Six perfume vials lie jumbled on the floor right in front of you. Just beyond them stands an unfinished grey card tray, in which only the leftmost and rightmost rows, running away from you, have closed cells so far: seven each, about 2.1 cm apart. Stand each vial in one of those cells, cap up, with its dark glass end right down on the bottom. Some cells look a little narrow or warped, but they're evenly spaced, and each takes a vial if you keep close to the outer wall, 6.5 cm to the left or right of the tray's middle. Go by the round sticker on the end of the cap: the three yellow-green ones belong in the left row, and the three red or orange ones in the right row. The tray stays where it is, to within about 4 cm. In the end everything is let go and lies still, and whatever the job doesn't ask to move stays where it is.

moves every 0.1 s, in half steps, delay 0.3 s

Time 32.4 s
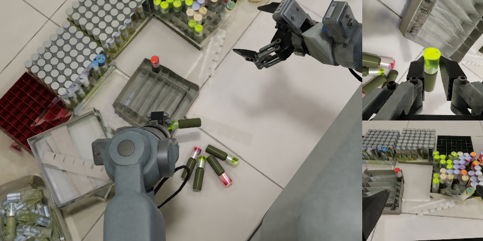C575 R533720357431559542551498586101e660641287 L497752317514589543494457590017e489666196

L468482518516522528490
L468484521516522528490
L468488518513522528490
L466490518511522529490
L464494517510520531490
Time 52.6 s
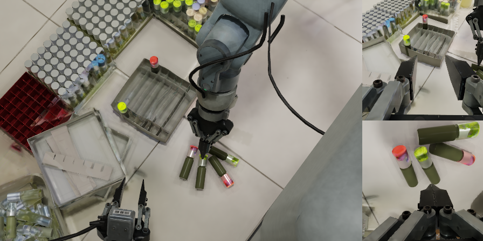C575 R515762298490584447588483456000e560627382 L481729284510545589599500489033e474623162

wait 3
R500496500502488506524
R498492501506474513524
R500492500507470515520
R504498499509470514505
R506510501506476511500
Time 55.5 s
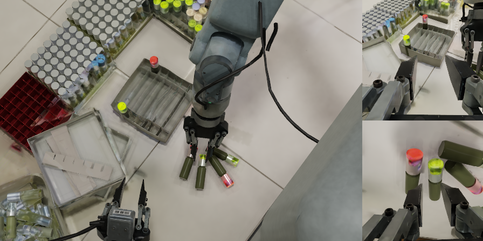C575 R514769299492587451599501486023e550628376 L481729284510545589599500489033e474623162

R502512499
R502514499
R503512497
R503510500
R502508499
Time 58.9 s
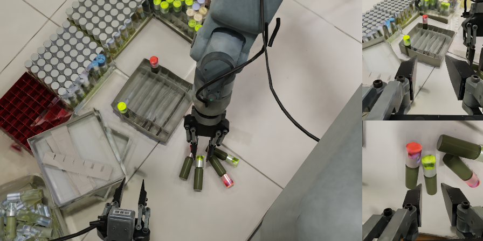C575 R514766298493587451599500487025e551626378 L481729284510545589599500489033e474623162

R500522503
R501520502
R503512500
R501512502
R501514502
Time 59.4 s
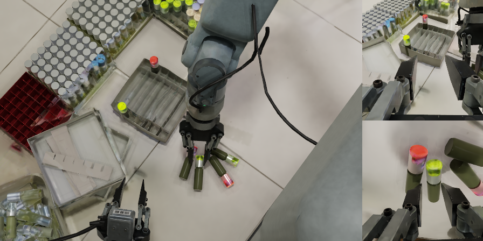C575 R513771297496587450600500491025e548629374 L481729284510545589599500489033e474623162

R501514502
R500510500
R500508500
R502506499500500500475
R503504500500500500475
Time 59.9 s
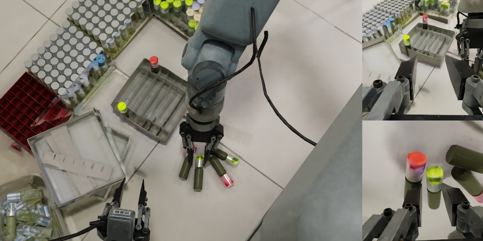C575 R513774297496587450600500491025e548632373 L481729284510545589599500489033e474623162

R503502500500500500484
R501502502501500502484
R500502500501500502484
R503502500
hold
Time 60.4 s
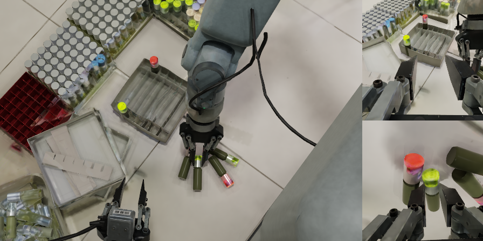C575 R513774297495587450600500491017e548632372 L481729284510545589599500489033e474623162

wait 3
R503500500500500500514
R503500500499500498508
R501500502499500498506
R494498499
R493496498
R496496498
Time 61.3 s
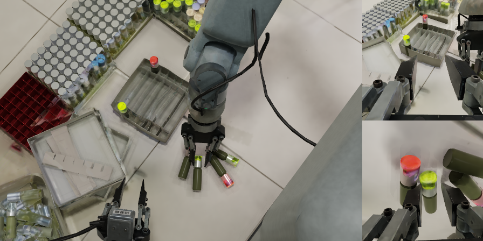C575 R514775297496587451600500491025e548632372 L481729284510545589599500489033e474623162

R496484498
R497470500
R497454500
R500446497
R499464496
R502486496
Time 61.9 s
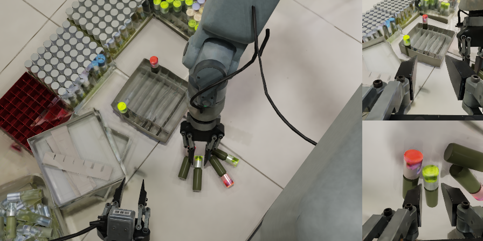C575 R513771297495587450600500491025e548630374 L481729284510545589599500489033e474623162

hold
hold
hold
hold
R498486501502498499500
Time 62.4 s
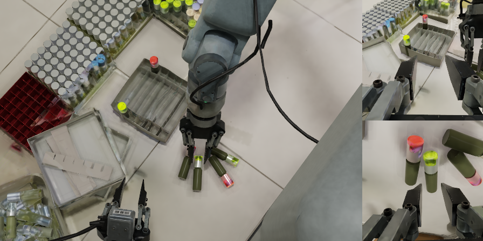C575 R513766297495586450600500491025e548625377 L481729284510545589599500489033e474623162

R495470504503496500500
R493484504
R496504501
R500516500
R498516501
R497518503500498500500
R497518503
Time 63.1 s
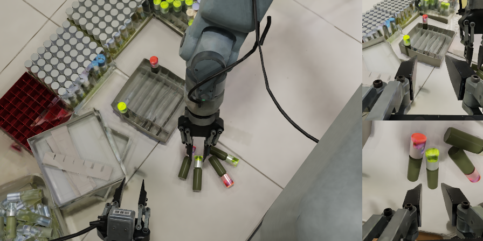C575 R512763298496587451600500492025e548624377 L481729284510545589599500489033e474623162

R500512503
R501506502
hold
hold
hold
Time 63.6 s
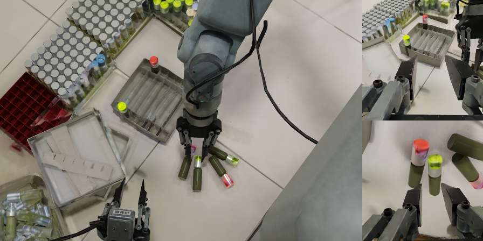C575 R511766298496587451600500493025e547626375 L481729284510545589599500489033e474623162

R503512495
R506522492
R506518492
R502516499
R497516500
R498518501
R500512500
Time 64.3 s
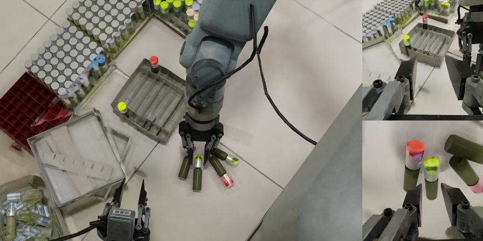C575 R513770297497587451600500493025e547628374 L481729284510545589599500489033e474623162

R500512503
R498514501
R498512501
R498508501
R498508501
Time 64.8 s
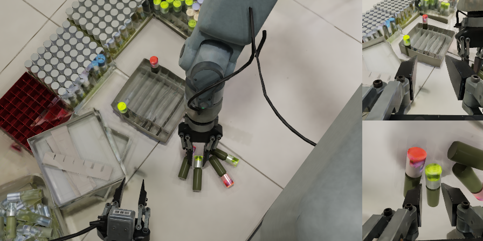C575 R512773297496587451600500493025e547631373 L481729284510545589599500489033e474623162

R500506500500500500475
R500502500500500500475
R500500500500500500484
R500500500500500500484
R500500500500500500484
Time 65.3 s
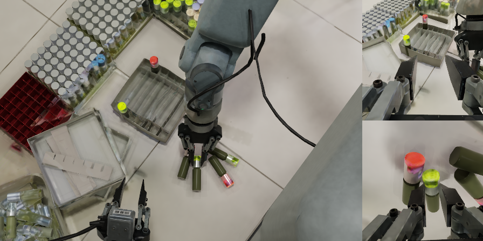C575 R512775297496587451600500493017e546632372 L481729284510545589599500489033e474623162

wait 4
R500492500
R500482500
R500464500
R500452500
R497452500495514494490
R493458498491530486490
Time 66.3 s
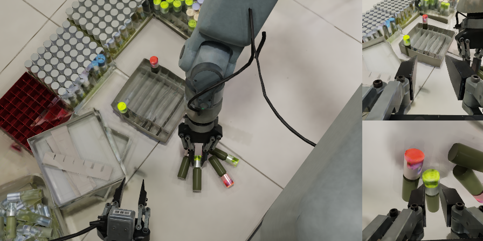C575 R513772297497587451600500494017e547631373 L481729284510545589599500489033e474623162

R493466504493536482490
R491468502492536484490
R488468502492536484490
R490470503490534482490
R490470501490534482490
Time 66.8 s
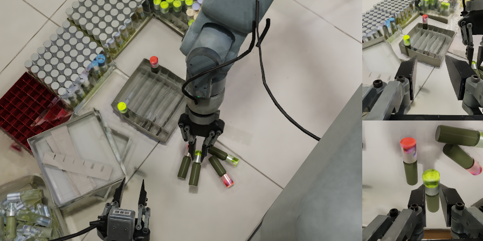C575 R512763298495585448596490474017e552626378 L481729284510545589599500489033e474623162

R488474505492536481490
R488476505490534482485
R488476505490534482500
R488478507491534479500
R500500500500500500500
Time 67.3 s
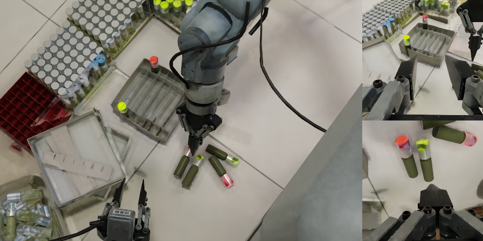C575 R509756299492582444580472447000e559625382 L481729284510545589599500489033e474623162

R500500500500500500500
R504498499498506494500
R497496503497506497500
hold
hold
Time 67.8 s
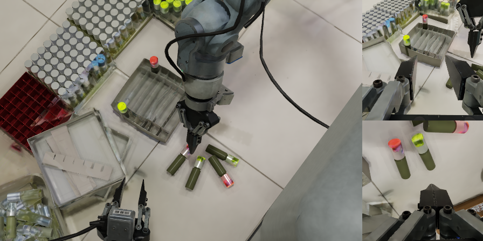C575 R509754300491581442569463438000e562625383 L481729284510545589599500489033e474623162

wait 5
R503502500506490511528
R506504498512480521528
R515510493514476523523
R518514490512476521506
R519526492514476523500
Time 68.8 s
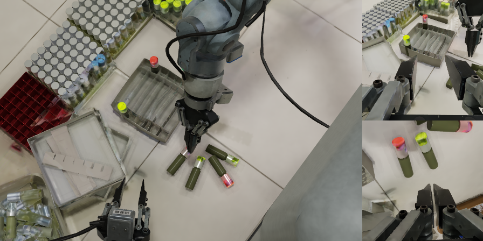C575 R508754300489582443572468439013e562625384 L481729284510545589599500489033e474623162

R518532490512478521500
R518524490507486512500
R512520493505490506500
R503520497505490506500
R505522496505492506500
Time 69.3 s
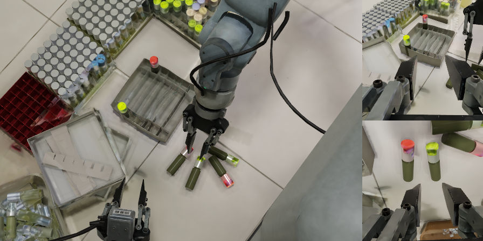C575 R511759299483585450587489452027e561626383 L481729284510545589599500489033e474623162

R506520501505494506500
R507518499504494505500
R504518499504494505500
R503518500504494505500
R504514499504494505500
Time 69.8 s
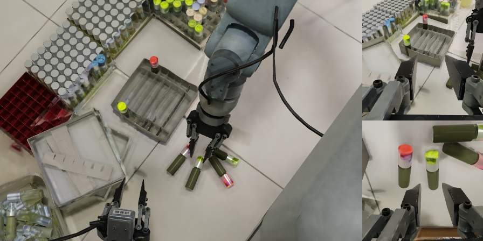C575 R512764299481586452590496457027e560628381 L481729284510545589599500489033e474623162

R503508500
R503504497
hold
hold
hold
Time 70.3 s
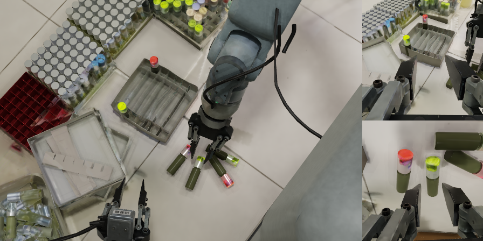C575 R513767298480586454592500461027e559630380 L481729284510545589599500489033e474623162

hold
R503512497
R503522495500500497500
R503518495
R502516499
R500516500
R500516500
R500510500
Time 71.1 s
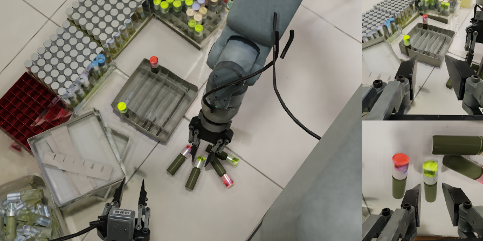C575 R513770298481587454592499461027e558632378 L481729284510545589599500489033e474623162

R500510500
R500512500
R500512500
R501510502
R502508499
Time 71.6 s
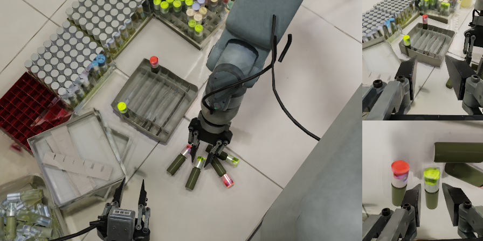C575 R513773298481587454592499461027e557634377 L481729284510545589599500489033e474623162

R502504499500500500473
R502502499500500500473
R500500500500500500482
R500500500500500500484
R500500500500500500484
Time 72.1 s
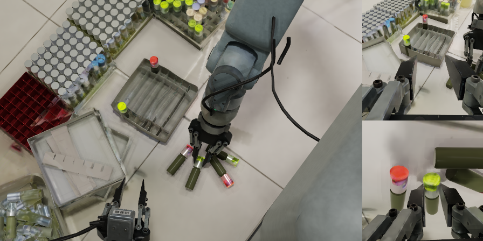C575 R513775298481587454592499461017e557635376 L481729284510545589599500489033e474623162

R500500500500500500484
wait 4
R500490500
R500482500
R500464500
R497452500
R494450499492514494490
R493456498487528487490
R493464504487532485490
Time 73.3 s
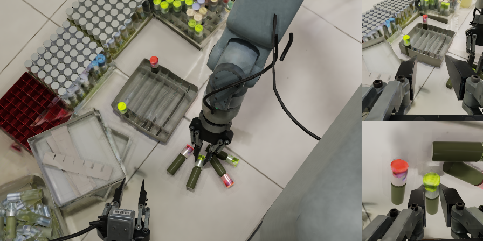C575 R514771298481587454592499461017e558633378 L481729284510545589599500489033e474623162

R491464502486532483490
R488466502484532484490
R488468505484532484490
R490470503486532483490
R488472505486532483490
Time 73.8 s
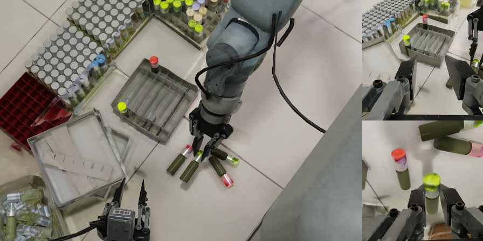C575 R512761299480584450579483441017e565629383 L481729284510545589599500489033e474623162

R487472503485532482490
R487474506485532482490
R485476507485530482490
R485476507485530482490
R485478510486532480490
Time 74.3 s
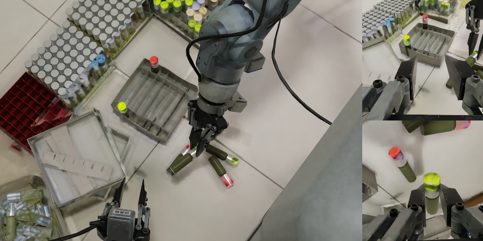C575 R510755300478581445554463424017e572628385 L481729284510545589599500489033e474623162

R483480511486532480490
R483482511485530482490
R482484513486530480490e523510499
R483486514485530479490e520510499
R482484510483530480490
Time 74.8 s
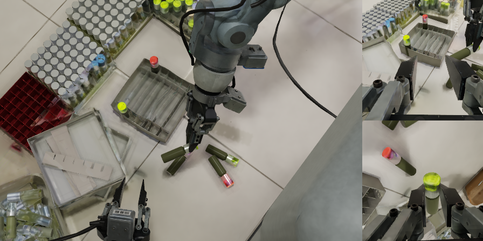C575 R507749302477577441524445420017e577629386 L481729284510545589599500489033e474623162

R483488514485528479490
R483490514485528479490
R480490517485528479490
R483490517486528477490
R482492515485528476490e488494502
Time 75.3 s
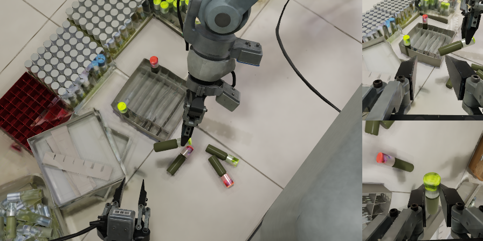C575 R503746304476573436491433426017e581630386 L481729284510545589599500489033e474623162

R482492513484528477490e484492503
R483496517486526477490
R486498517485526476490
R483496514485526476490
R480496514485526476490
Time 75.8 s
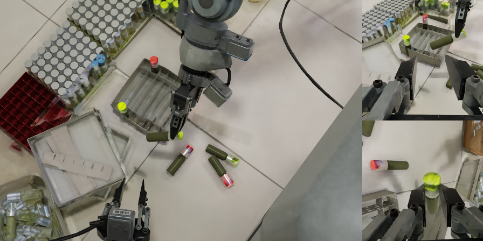C575 R499744307474569432459429443017e580630386 L481729284510545589599500489033e474623162

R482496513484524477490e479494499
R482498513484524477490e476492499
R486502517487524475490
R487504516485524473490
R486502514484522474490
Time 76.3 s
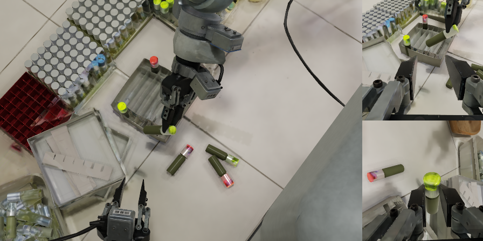C575 R495743310472564428433434466017e577631385 L481729284510545589599500489033e474623162

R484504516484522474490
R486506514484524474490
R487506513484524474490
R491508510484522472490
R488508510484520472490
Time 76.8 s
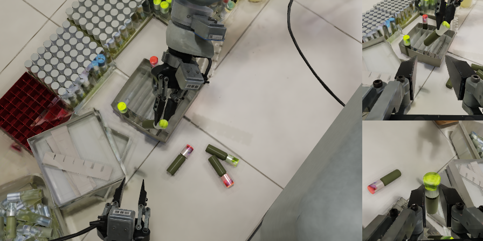C575 R491743313472560425414449492017e573632384 L481729284510545589599500489033e474623162

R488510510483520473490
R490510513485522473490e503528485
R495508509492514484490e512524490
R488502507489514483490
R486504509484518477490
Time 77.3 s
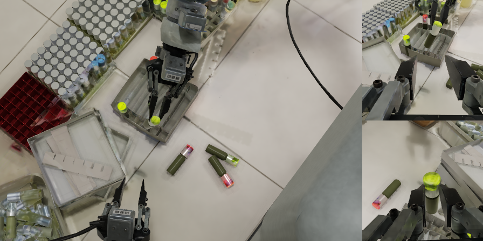C575 R489744315471555422405473515017e570635381 L481729284510545589599500489033e474623162

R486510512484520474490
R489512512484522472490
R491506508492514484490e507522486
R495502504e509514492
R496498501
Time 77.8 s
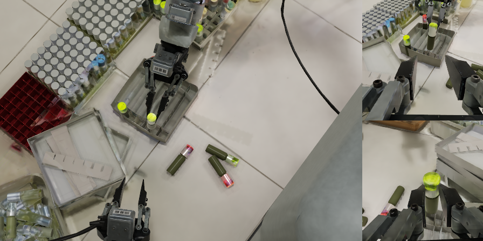C575 R487746316470551419405496532017e570640378 L481729284510545589599500489033e474623162

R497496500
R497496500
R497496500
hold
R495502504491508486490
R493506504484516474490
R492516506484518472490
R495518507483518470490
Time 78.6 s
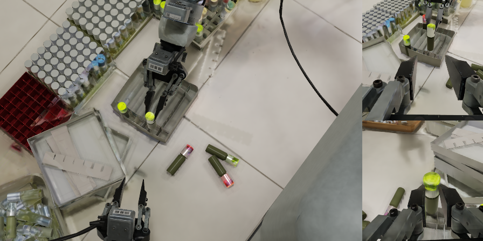C575 R487747317470550419407503537017e571642376 L481729284510545589599500489033e474623162

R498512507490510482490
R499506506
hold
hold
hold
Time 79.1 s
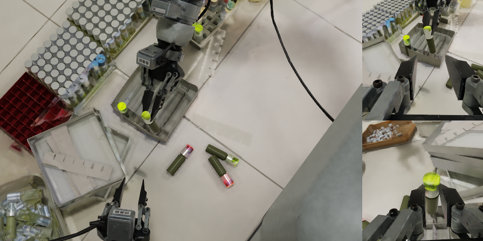C575 R485749317469546417415526546017e568647372 L481729284510545589599500489033e474623162

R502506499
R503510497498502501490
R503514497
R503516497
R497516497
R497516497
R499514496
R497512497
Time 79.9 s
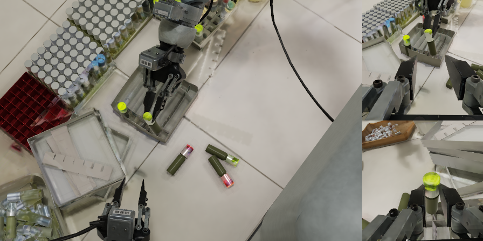C575 R486751317469546417415526546017e567648371 L481729284510545589599500489033e474623162

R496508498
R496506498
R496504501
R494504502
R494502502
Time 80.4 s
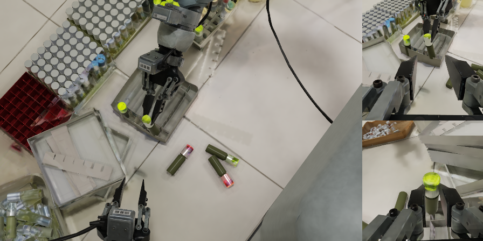C575 R485754317469546417415526546017e565650368 L481729284510545589599500489033e474623162

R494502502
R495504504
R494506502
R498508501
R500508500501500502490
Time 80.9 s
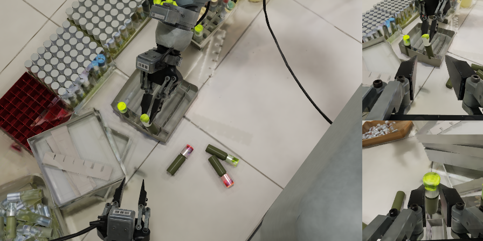C575 R484755318469546417415526546017e564651366 L481729284510545589599500489033e474623162

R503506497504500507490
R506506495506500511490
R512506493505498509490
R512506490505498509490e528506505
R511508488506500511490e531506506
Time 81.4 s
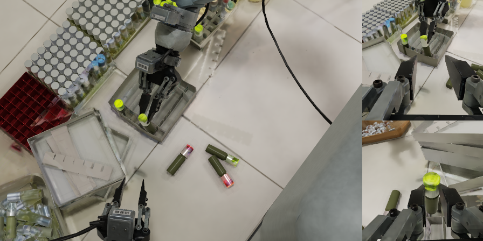C575 R483756318467546418415522547017e564652366 L481729284510545589599500489033e474623162

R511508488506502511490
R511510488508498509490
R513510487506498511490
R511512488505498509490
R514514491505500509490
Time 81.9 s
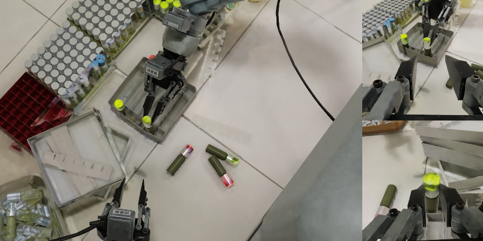C575 R485758317462548421413511548017e570652368 L481729284510545589599500489033e474623162

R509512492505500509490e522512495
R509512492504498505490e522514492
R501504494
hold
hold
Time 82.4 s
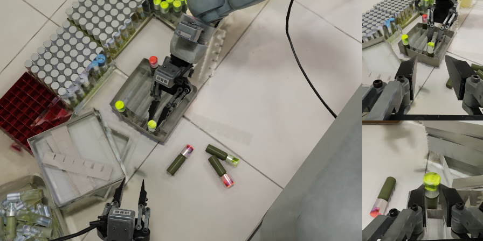C575 R487761316459549423412501548017e573653368 L481729284510545589599500489033e474623162

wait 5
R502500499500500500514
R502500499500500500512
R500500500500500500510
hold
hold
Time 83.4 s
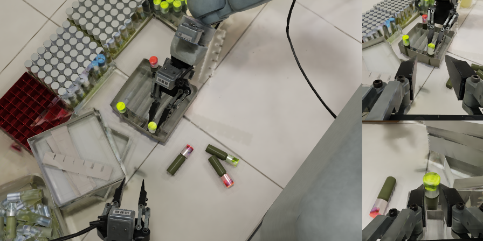C575 R487761315459549423412501548022e575654368 L481729284510545589599500489033e474623162

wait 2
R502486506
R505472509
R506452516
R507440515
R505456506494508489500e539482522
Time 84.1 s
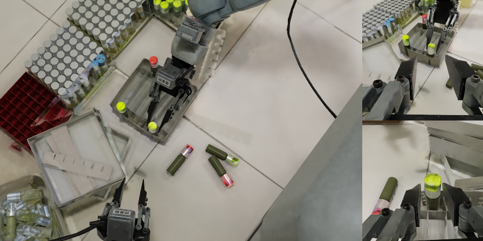C575 R488760316459550424412501548028e576653369 L481729284510545589599500489033e474623162

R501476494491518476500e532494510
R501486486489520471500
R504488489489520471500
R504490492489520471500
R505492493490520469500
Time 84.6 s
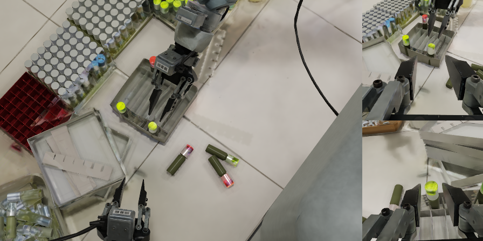C575 R489752319458552425418513555028e583648375 L481729284510545589599500489033e474623162

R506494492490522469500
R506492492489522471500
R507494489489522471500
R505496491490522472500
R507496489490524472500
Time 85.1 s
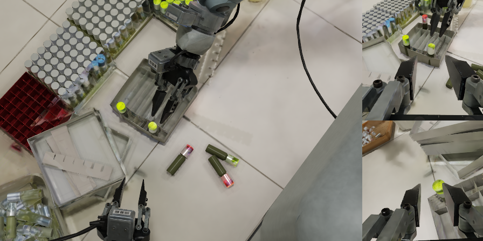C575 R491751318459557429437540567028e587646377 L481729284510545589599500489033e474623162

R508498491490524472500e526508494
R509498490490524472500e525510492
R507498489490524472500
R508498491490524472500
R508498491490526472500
